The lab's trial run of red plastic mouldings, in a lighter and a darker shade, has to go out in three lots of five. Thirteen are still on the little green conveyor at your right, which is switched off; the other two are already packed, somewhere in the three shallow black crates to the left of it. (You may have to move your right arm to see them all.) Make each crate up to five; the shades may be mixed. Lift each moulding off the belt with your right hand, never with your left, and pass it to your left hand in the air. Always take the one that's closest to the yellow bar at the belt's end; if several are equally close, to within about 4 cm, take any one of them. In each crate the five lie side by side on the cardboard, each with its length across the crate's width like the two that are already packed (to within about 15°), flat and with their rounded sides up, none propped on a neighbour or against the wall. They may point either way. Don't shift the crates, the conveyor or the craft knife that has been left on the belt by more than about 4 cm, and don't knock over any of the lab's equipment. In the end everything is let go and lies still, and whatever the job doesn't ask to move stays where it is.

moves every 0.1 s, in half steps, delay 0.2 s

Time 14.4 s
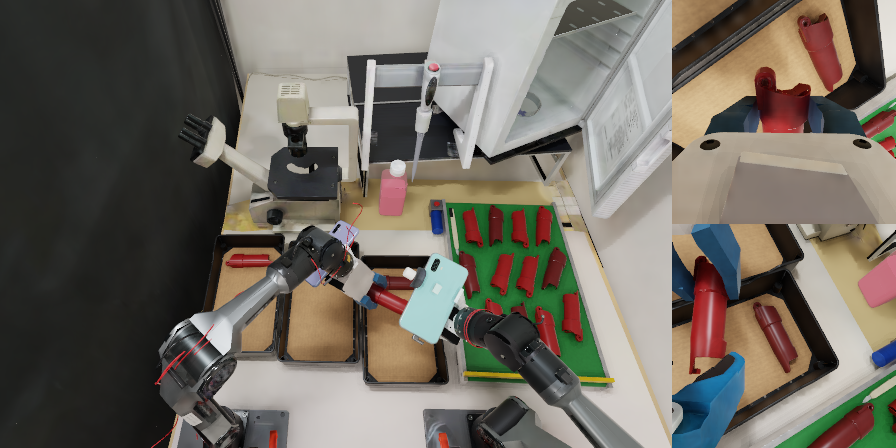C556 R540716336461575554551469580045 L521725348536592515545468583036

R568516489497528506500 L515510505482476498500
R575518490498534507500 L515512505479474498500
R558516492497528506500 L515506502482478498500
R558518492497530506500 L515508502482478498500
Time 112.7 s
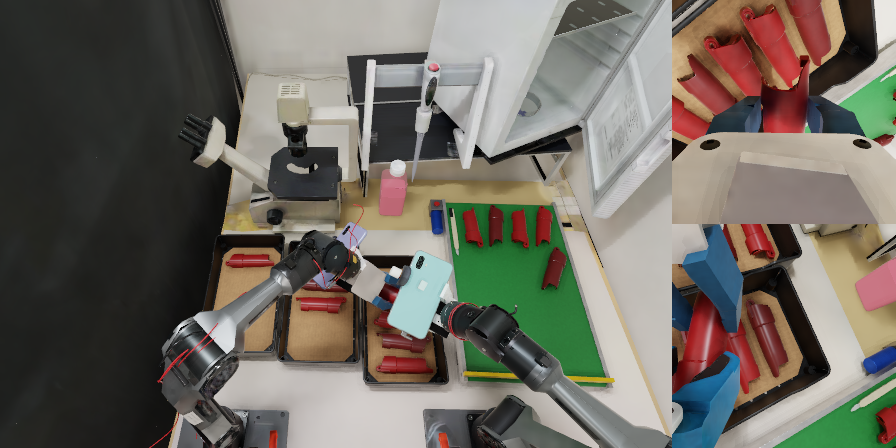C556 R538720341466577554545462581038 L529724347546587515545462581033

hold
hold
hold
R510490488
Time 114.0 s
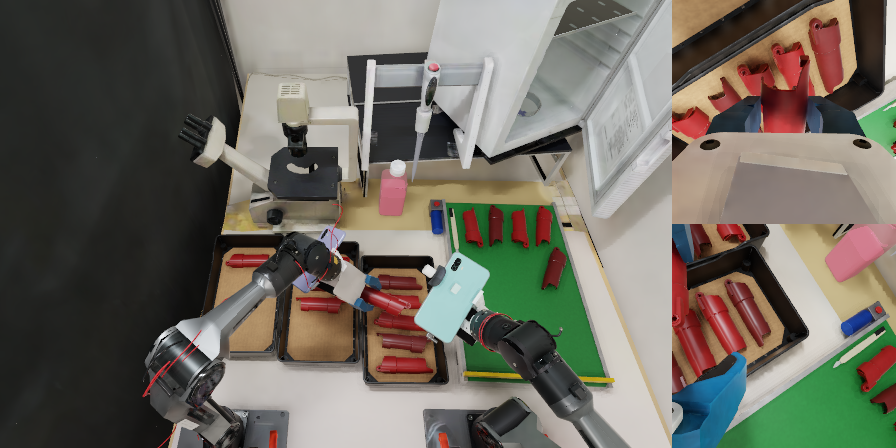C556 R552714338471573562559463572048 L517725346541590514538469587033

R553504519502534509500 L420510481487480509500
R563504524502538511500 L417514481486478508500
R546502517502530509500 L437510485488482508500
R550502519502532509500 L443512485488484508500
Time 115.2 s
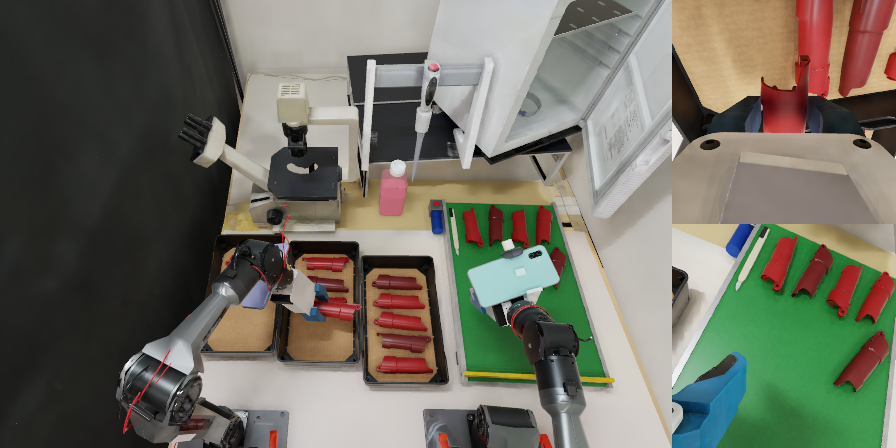C556 R585718347505571570595474519048 L488733342528596507511490599033

R558504528501528510500 L475504488494494505500
R562504529500530511500 L478504488494494505500
R569506531499532514500 L479504489494494503500
R565504530500530511500 L482504489494494503500
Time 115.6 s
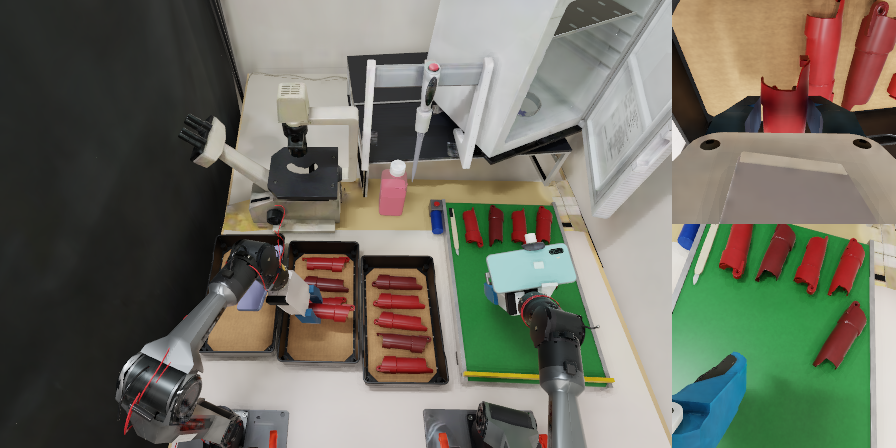C556 R594720350513573567598479503048 L485734341526596505507493600033

R571508530501530510500 L482502489496496504500
R575510531502530511500 L488500490
R578510532502532511500 L486500488496498504500
R579510533504530513500 L488500490
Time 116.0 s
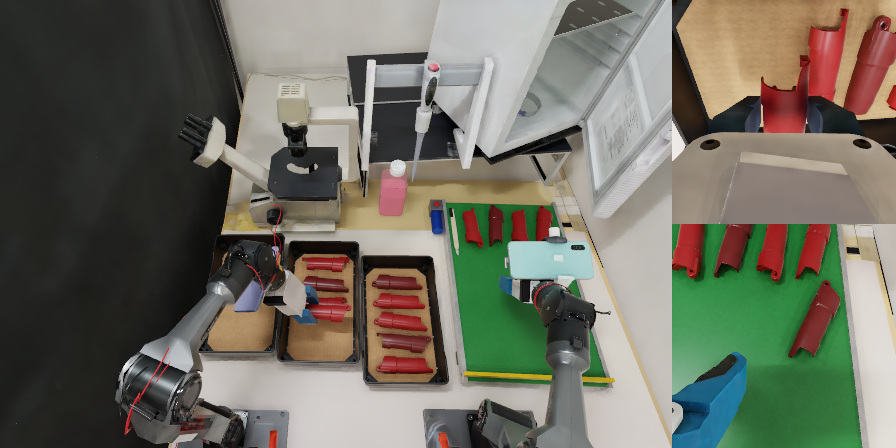C556 R605723354520575563598485487048 L483735341525597504504495600033

R581514534504530513500 L488500490
R581514534504530513500 L489500491
R560510527502522509500 L489500491
R551508523504518507496 L491500490
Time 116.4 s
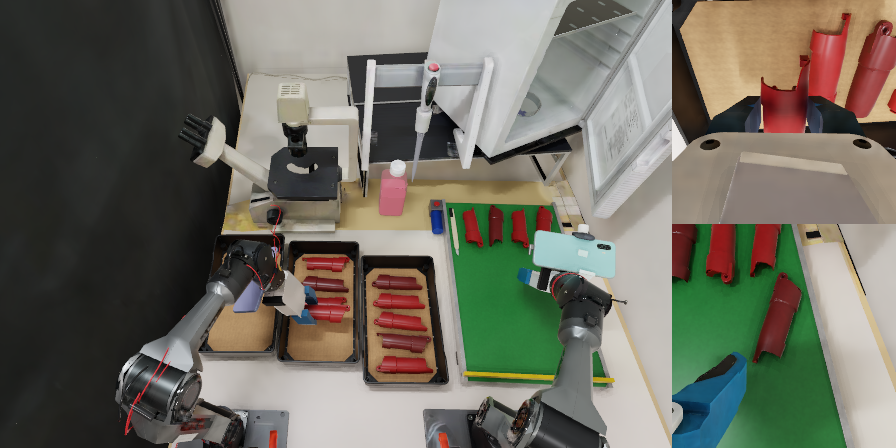C556 R618726358525577559595492471048 L482735340525597503503496600033

R546508520504516507500 L491500490
R545508519504516507500 L493498493
R539506516504512504500 L496498496
R532504514504510504500
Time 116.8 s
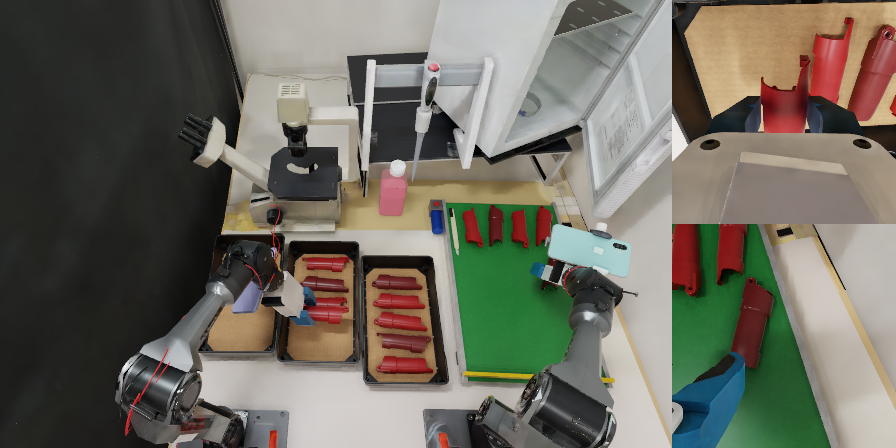C556 R626728361528577557592495462045 L481736340524597502503497600033

R528502512504510504500
R525502512503508503500
R524500511503508503500
R522502509503508503500
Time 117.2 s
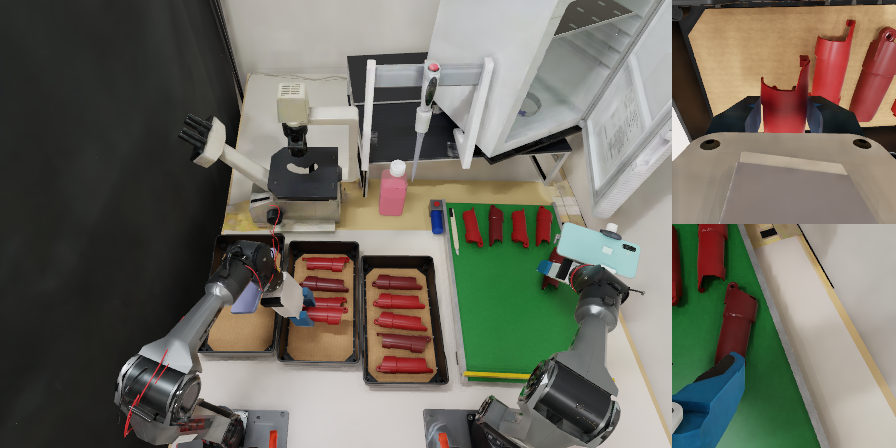C556 R631729363529577556590498457045 L481735339524597502503497600033

R522502509503508503500
R517500509503506503500
R512498508503504503500
R508496506
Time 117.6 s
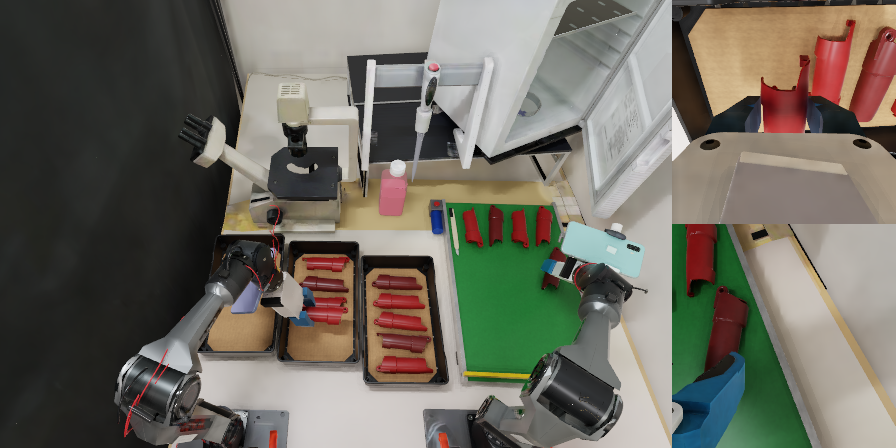C556 R633730364530578556589498455045 L481735339524597502503497600033

R505498506
R504498504
R504500504
R503498503
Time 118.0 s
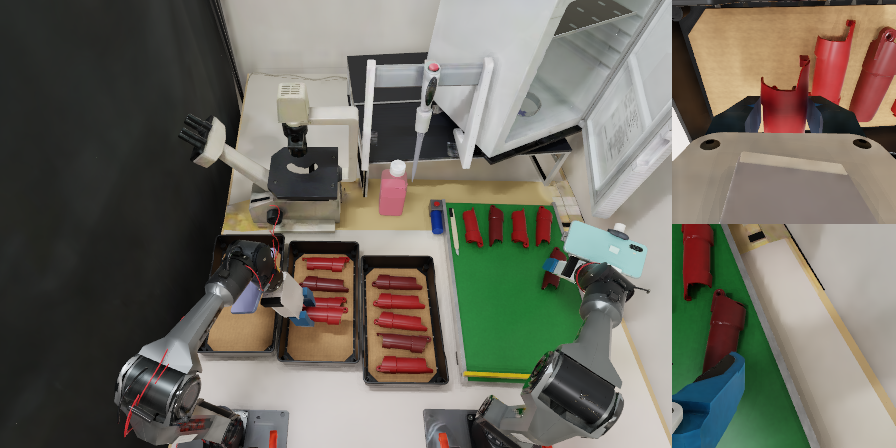C556 R634730364530577556588499453045 L481735339524597502503497600033

hold
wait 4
R501522504500502500500 L501530501494498500500
R504544510503502500500 L500560503489498500500
R502548509 L501562504489500500500
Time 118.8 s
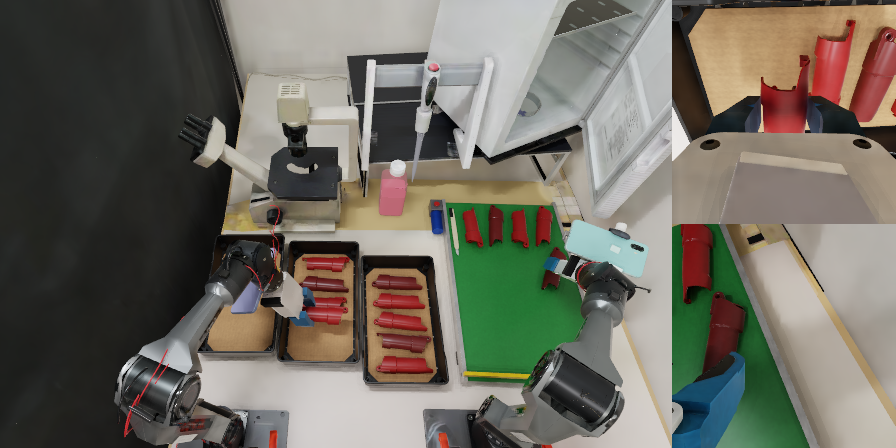C556 R635730365530577556588500453045 L481736339523597502503497600033

R500550508 L507564510493500498500
R500548508 L511562512
R501542507 L512556513
R498536504 L509548513
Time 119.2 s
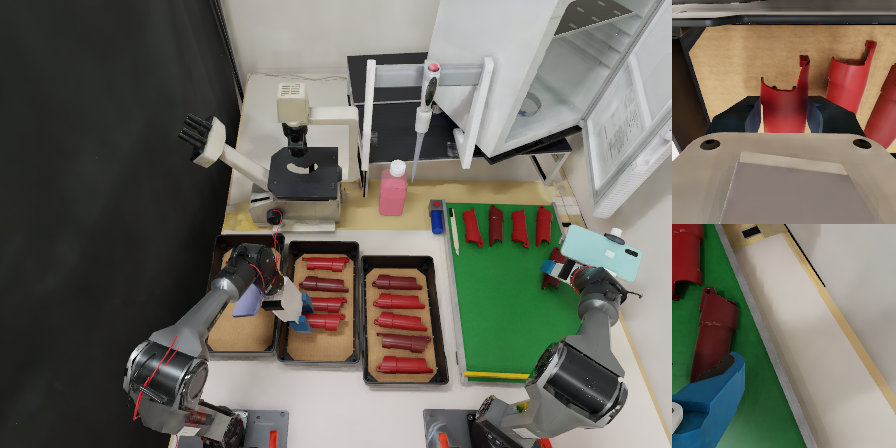C556 R636737366531576557588501452045 L479745338522598496502503600033

R494524503 L508532512
R494516503 L508522509
R494512500 L508512506
R493510498 L510510505
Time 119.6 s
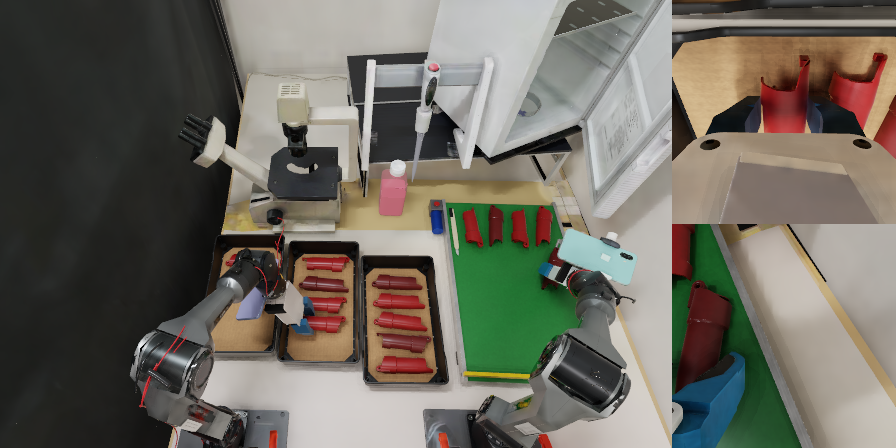C556 R637741367531576557587501451045 L479751339522597496502503600033

R492508497499500501494 L508508503500500497514
R492508497499500501494 L508508503500500497509
R492508497499500501488 L508506503
R493506498497500500488 L508506503
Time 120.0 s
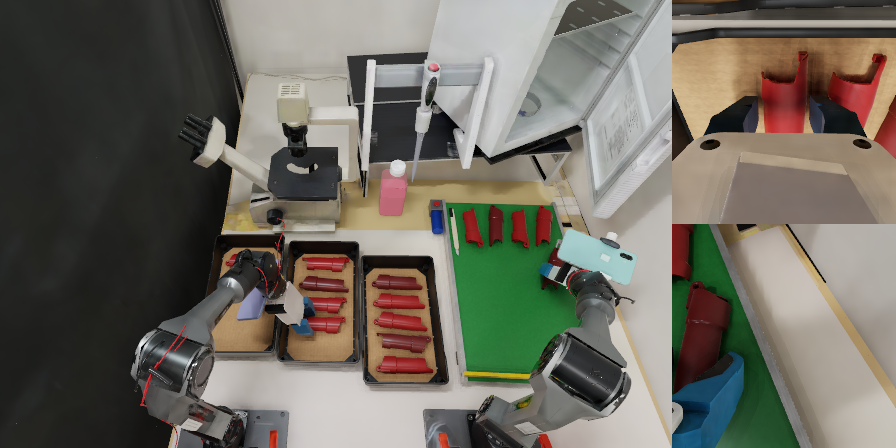C556 R637742367531576557587501451041 L480752340522597497502503600040

R496504498497500500488 L507506502
R497502500500500500488 L504504502
R499502499499498501494
R499502499499498501494
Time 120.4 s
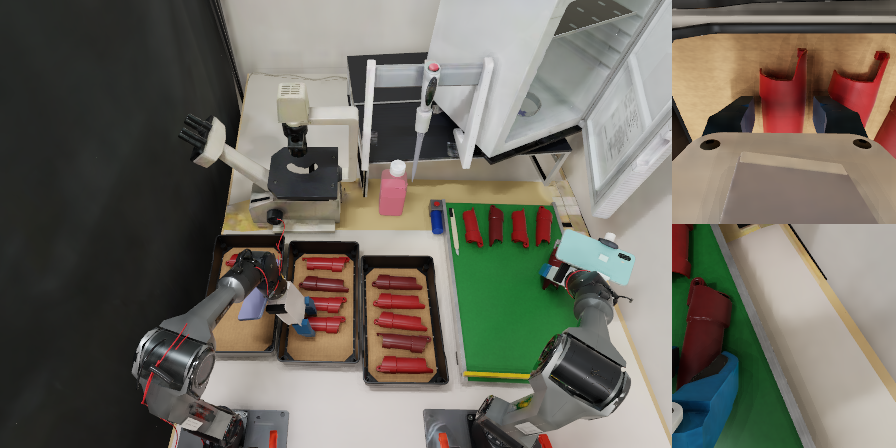C556 R636742367531576557587500451032 L480752340523597497502503600043

R494486497499498501494 L500488497
R492468494500498503504 L500474497
R482444489500498500500 L500448494
R478422485500494497500 L499424496503500500500
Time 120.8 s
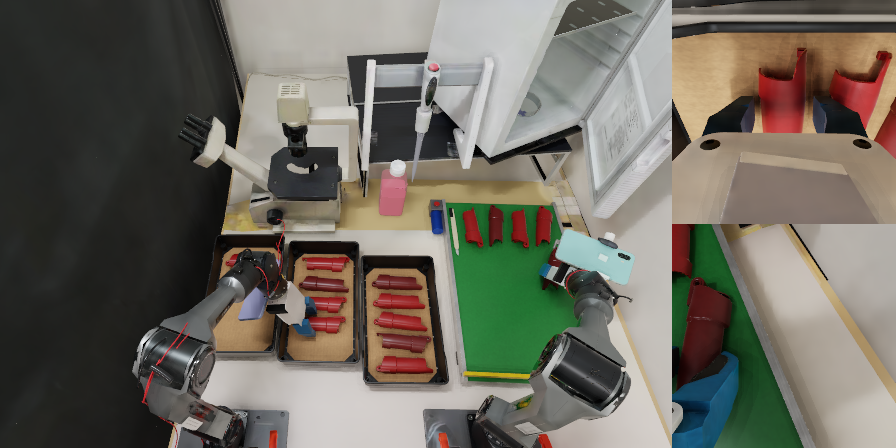C556 R636742367530577556588501452032 L481752340523597497502503600043

R461422481502488493500 L500414494507502499500
R441436481499482490500 L502418496511504500500
R440454482498482491500 L502434496511506500500
R433472477498478491500 L511444498513510499500
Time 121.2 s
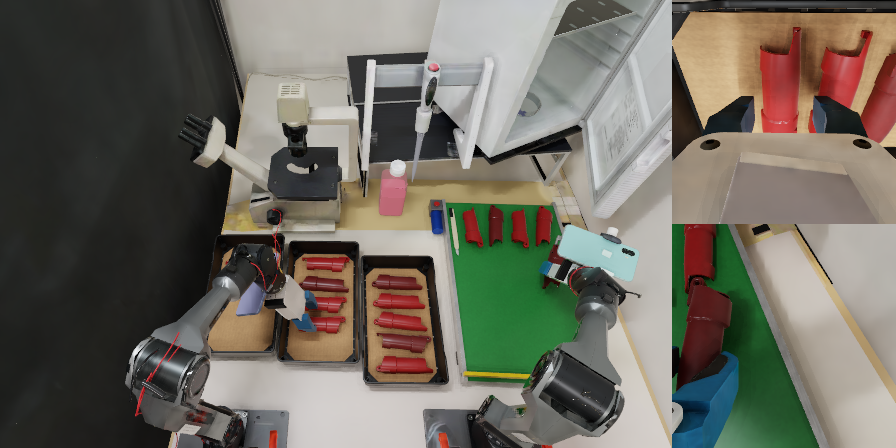C556 R631732365529577557589500455032 L482743340525597499502501600043

R427482474496476490500 L520450501513512499500
R422484474498474489500 L525450504514514498500
R418484475498470486500 L531452507516518496500
R419482474501468486500 L534454510516520496500
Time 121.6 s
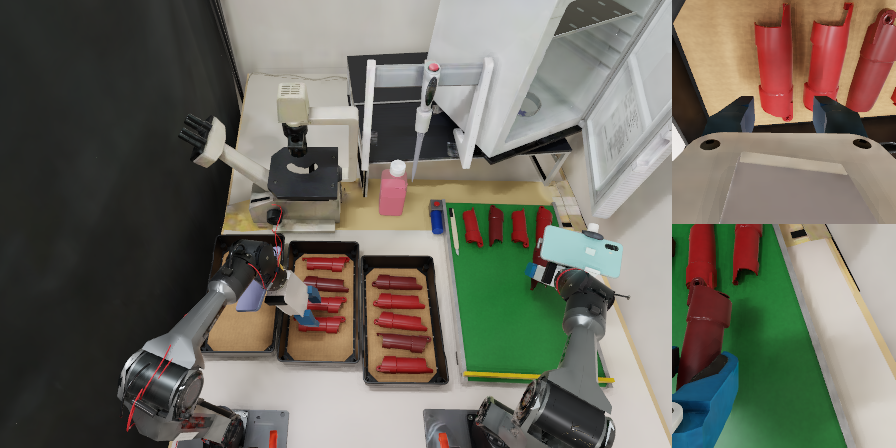C556 R619728362525576560594496466032 L485735341527596503506495600043

R427482477500472489500 L532460508516520496500
R427484477502470487500 L537460507516520496505
R425484477501466486500 L542462507514520495505
R437486479502470487500 L537466507512518495500
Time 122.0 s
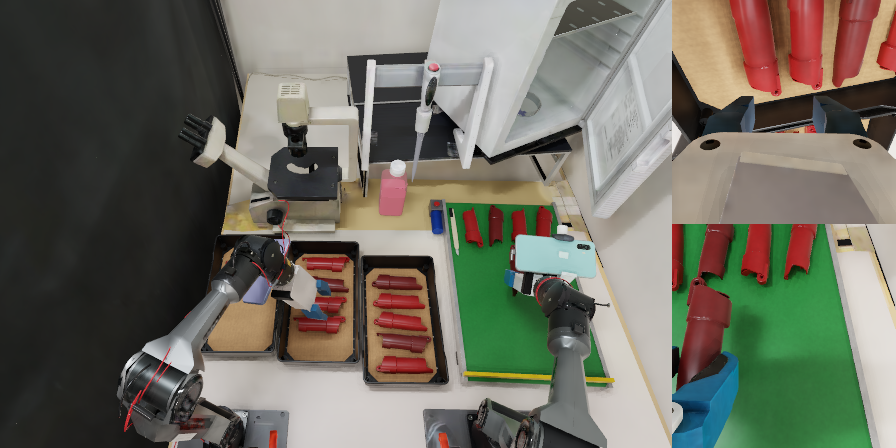C556 R605726358519575564598490483032 L490730343530595508515487598043

R434488479502468487500 L539470507510518496500
R429488479503466486500 L544472509510518496500
R443490482502470487500 L538476506507514496500
R441488481502470487500 L539476507509516495500
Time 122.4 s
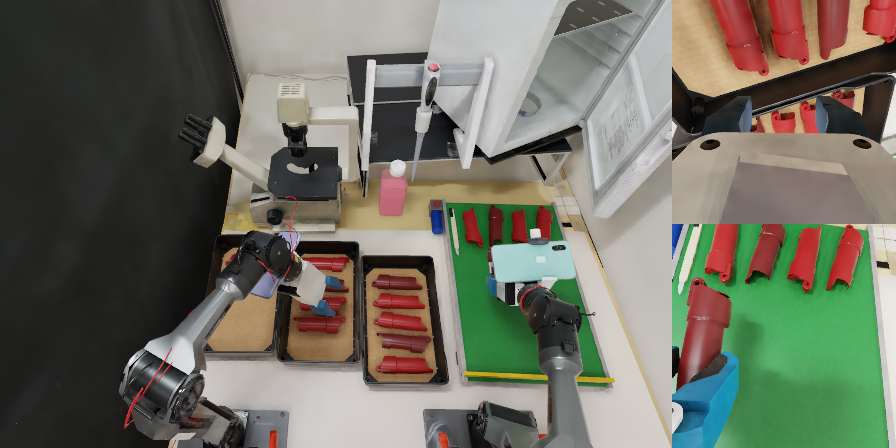C556 R593724355511573567599485500032 L496725345533594511524480595047

R434488479503466489500 L544474509510516493500
R450490484505472490500 L537478507509514495500
R446490482503470489500 L539478510509512495505
R436490480503464489500 L542476513509514495505
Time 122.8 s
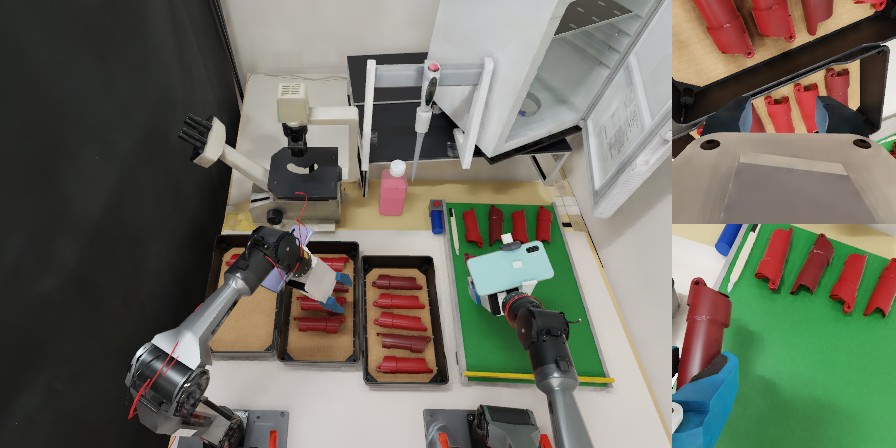C556 R582723353503572569596479518032 L502723346536593512532476592047

R425488477502458487500 L548476513510516493500
R420490475502456487500 L548476513512516495500
R422490477503454486500 L543480512509514495500
R423488478503454486500 L541480512509512495500
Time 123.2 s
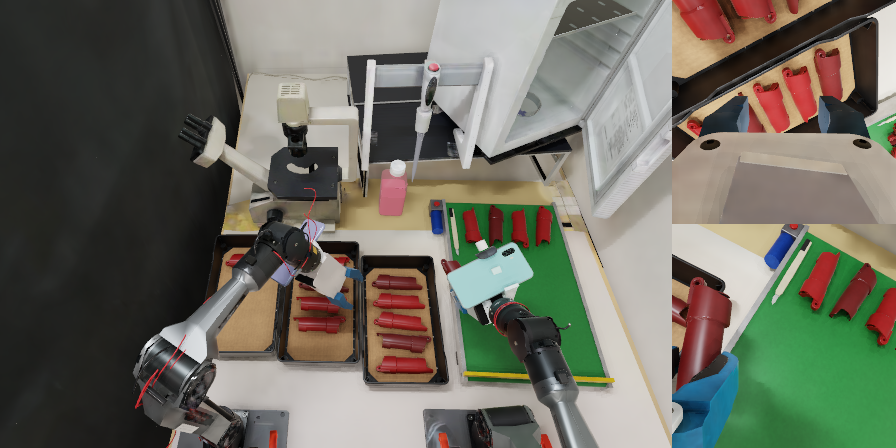C556 R571722349492571569589475537032 L507721348539591512538472588051

R425488477503456486500 L536482510507510496500
R423486478503454486500 L532484508507510496500
R428484484503458486500 L528486507507508496500
R437484487502464487500 L521486505506506497500
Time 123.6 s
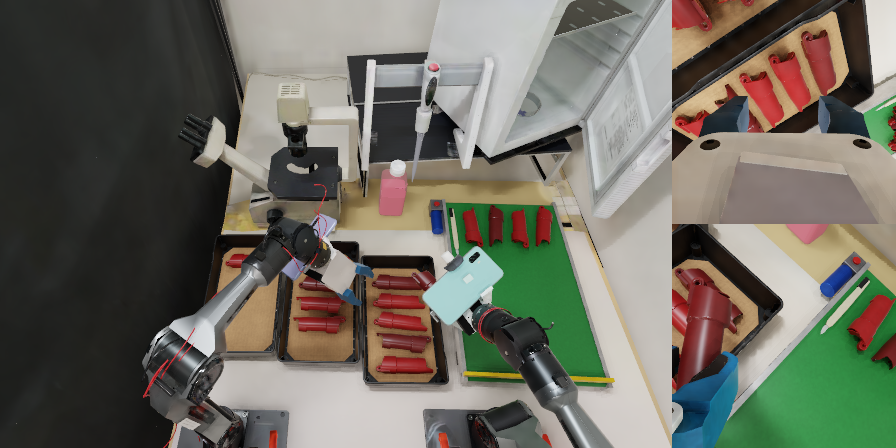C556 R557722345478573565575469559032 L513719349541590513543469585051

R448484491503470489500 L518486505504504496500
R470490497502482493500 L514486503
R477492499502486493500 L511488503
R477490499502486493500 L510488502
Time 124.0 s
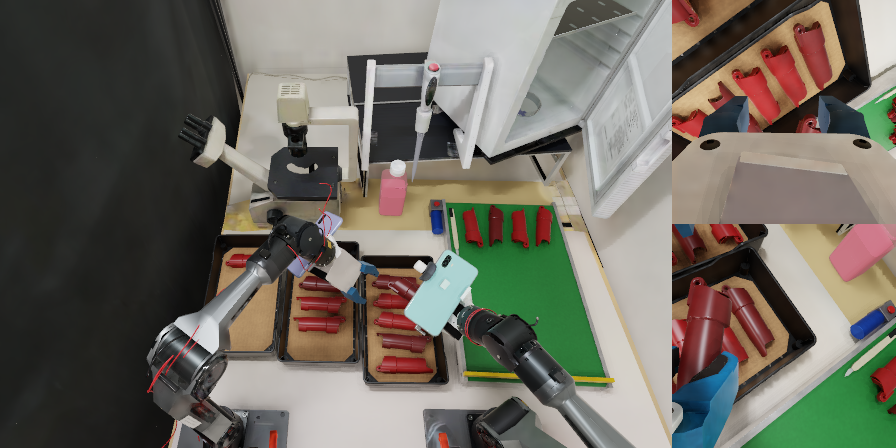C556 R546721342469573560560466572032 L515719350542590513545467583051

R476490498502484493500 L510488502
R480490499503486494500 L510488502
R483490502503488494500 L510488502
R483492499503490494500 L508490503
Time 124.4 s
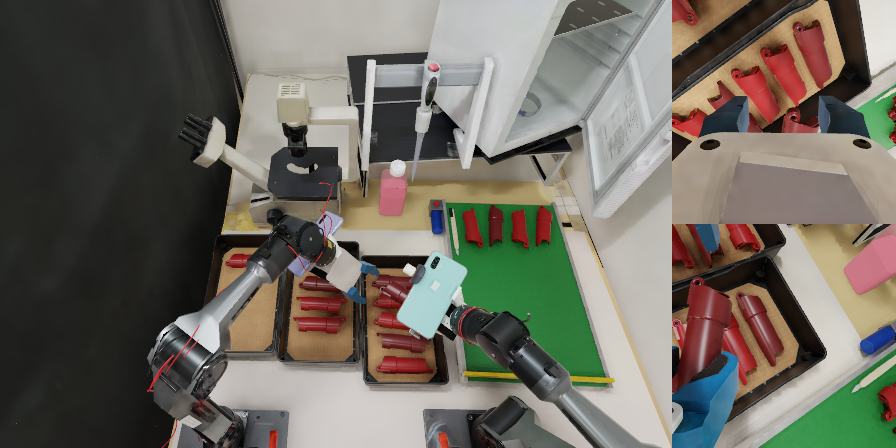C556 R542721341467575558554465577032 L516719350542590513545467583051

R482490501503490494500 L506494503
R484490501503490494500 L504496502
R490490504503494497500
R497490506
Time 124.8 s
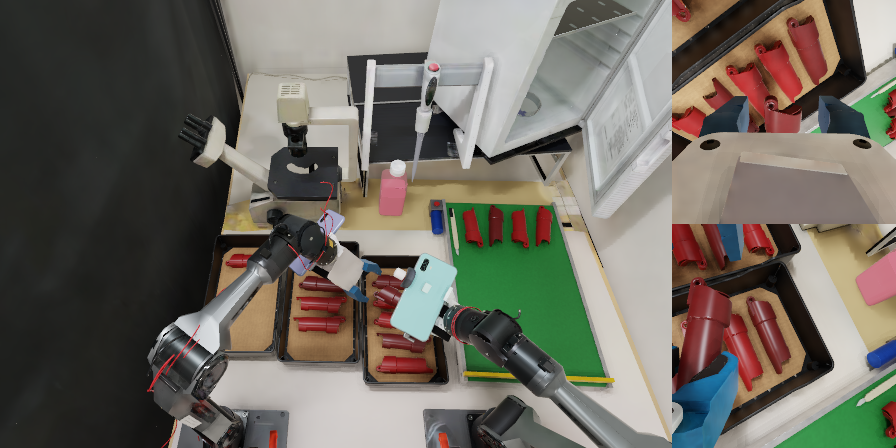C556 R539721340466576555548464580032 L517718351543589514546465582051

R500490506
R500490506
R500490506
R501490507
R501492507
R501496504
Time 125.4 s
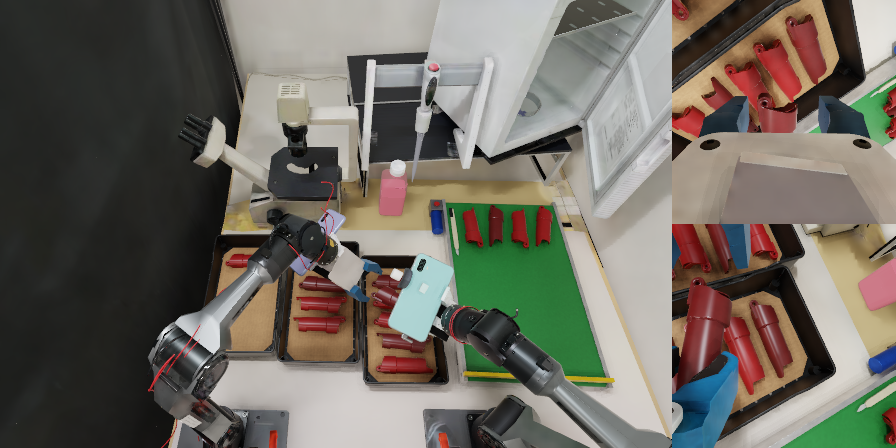C556 R538721340465576555547464581032 L517717351543589514546465582051

hold
hold
hold
hold
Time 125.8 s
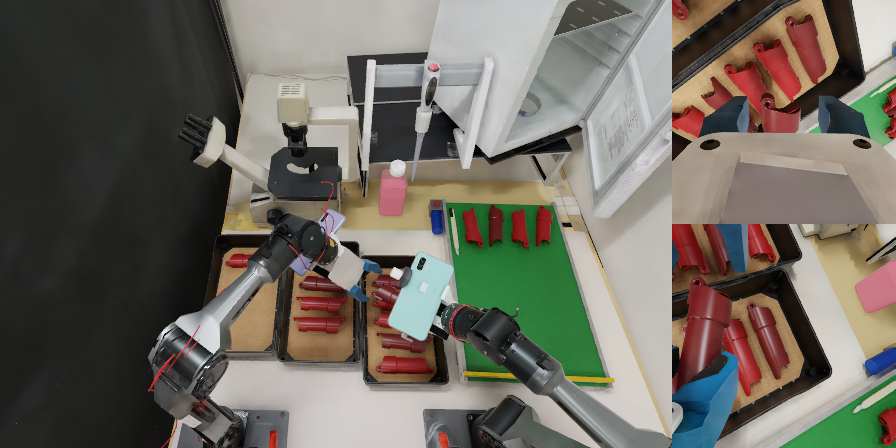C556 R538720341465576555546463581032 L517717351543589514545465582051

hold
L520516495
L540532490501498499500
L549536488
L543536490
L528528496
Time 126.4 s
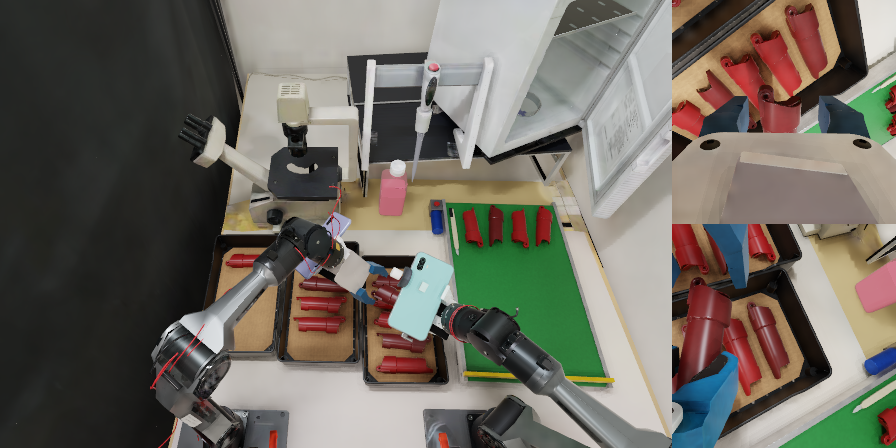C556 R538720341465576555546463581032 L522719349544589514545465582051

L520522498
L508516500
L503512503
L498510504
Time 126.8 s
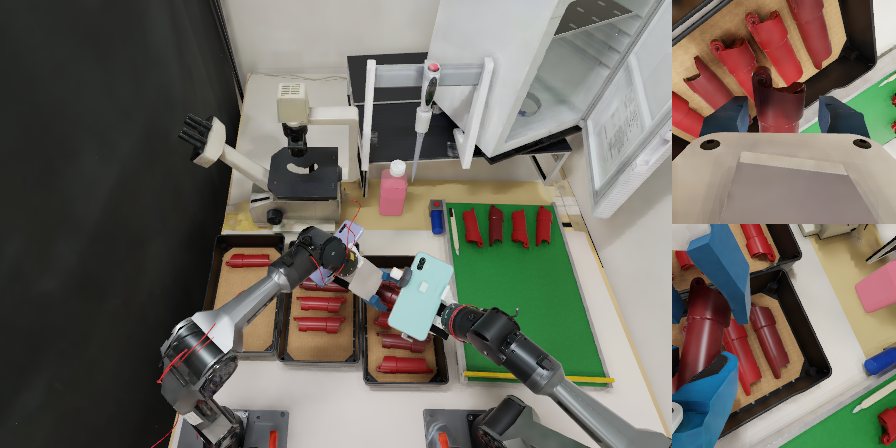C556 R538720341465576555546463581032 L528723347545588514544464582051

L496508504
L496506504503500503494
L494506505503500503494
L494506505503500503488
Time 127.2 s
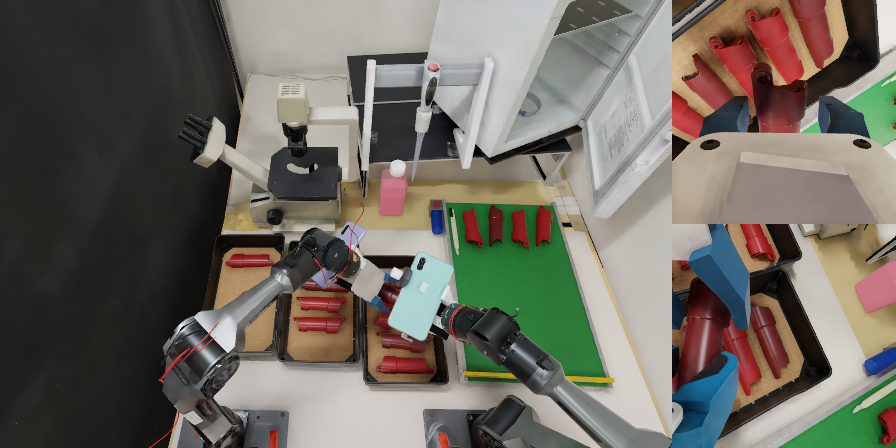C556 R538720341465576555546463581032 L529724347545588514544465582050

L496504504501500501488
L496504501501500501488
L497502503501498501488
L497502503500498500488
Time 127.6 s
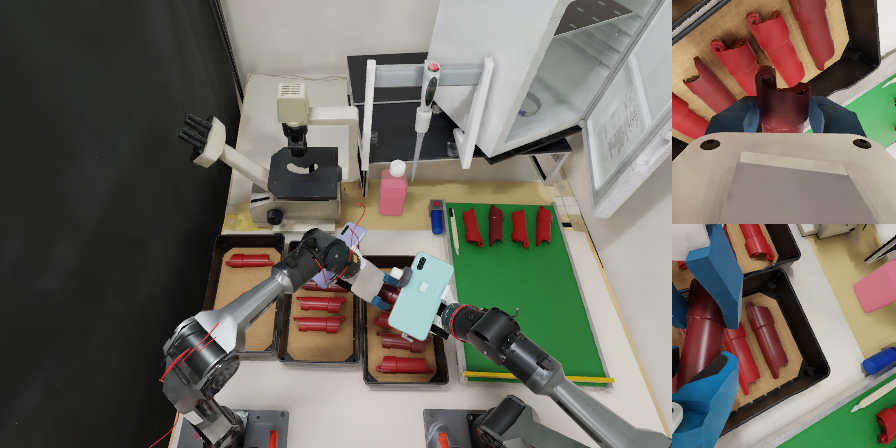C556 R538720341465576555546462580032 L528724347544589514545465582037

L499500501500498500494
L499500501500500500494
R499500499499500501514 L497500503500500500494
R499500499499500501514 L499500501500500500504
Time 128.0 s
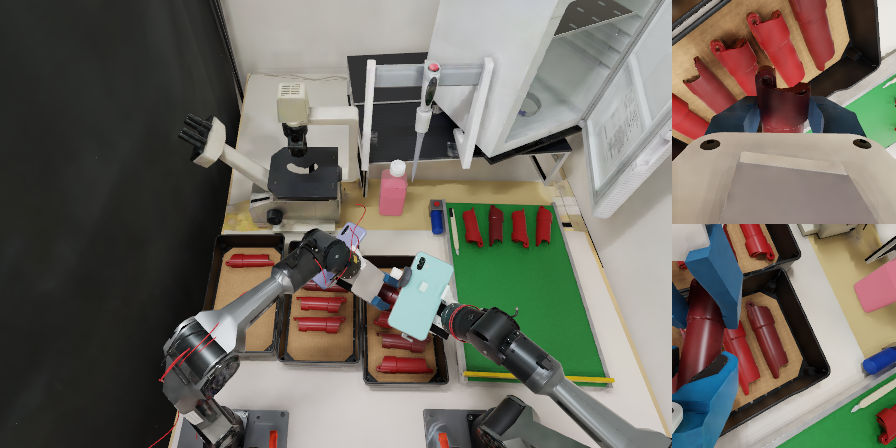C556 R538720341466576555546462580032 L528724347544589514545465582036

R499500499500500500509
hold
hold
hold
